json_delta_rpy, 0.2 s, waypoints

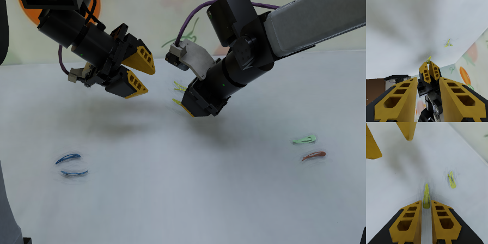R 354 -15 45, 30 50 -81, 83 -55 -4, 12. L 366 69 96, -7 -72 -69, 92 -32 24, 35. Camera -113 36 530, 65 -5 -76, -7 -100 0

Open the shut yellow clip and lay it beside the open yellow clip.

{"right": {"position": {"x": 18.1, "y": -2.2, "z": 31.9}, "rotation": {"roll": 3.4, "pitch": -4.3, "yaw": 15.2}, "grip": 0.00}, "left": {"position": {"x": 0.3, "y": -33.7, "z": -6.1}, "rotation": {"roll": -0.3, "pitch": -0.1, "yaw": 1.0}, "grip": 0.38}}
